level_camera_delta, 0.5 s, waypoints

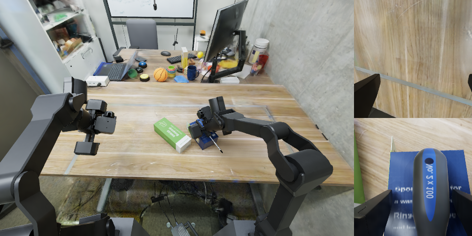R 124 576 490, -31 78 55, 88 1 47, 59. L -289 446 358, -9 90 42, -4 42 -91, 86. Camera 646, 0 72 69, 100 0 0

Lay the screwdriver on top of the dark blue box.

R502495498499501500499 L500500500500500500499
